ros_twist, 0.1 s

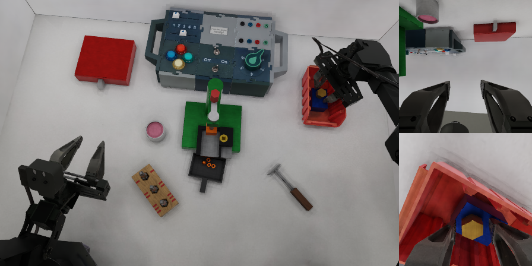R 525 -309 45, -3 0 -100, -86 -51 2, 37. L 288 253 184, 94 -15 -31, 16 99 0, 45. Camera 154 16 774, 29 1 -96, 9 -100 1

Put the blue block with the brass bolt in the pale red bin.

right_twist: {linear: {x: -0.009, y: -0.004, z: 0.161}, angular: {x: 0.00, y: 0.04, z: 0.00}}
right_gripper: {position: 0.038}
left_twist: {linear: {x: 0.000, y: 0.000, z: 0.000}, angular: {x: 0.00, y: 0.00, z: 0.00}}
left_gripper: {position: 0.046}
